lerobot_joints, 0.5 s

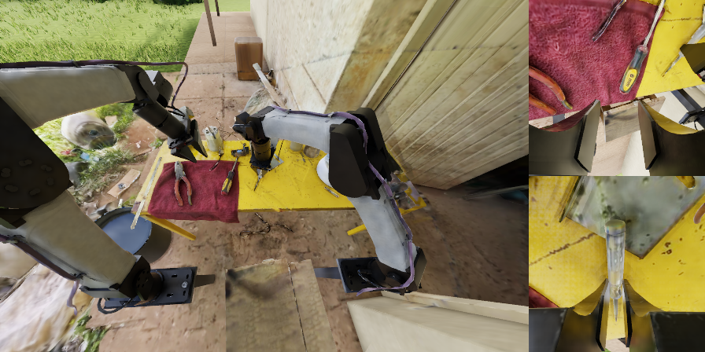R joints 42 141 119 -63 11 63, 359 9 15, 18 -9 -98, -38 -93 1, 14. L joints -3 111 92 -62 21 -14, 361 222 125, 12 -37 -92, 14 -91 38, 43. Camera 18 24 515, 54 -5 -84, -5 -100 2
{"right_j1.pos": 41.9, "right_j2.pos": 141.0, "right_j3.pos": 119.0, "right_j4.pos": -63.2, "right_j5.pos": 10.7, "right_j6.pos": 63.3, "right_grip.pos": 16, "left_j1.pos": -3.0, "left_j2.pos": 110.8, "left_j3.pos": 91.8, "left_j4.pos": -62.4, "left_j5.pos": 21.1, "left_j6.pos": -14.2, "left_grip.pos": 49}

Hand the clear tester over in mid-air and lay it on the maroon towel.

{"right_j1.pos": 41.1, "right_j2.pos": 134.4, "right_j3.pos": 118.1, "right_j4.pos": -64.8, "right_j5.pos": 6.2, "right_j6.pos": 61.1, "right_grip.pos": 0, "left_j1.pos": -4.5, "left_j2.pos": 111.2, "left_j3.pos": 93.2, "left_j4.pos": -62.6, "left_j5.pos": 27.5, "left_j6.pos": -14.7, "left_grip.pos": 48}
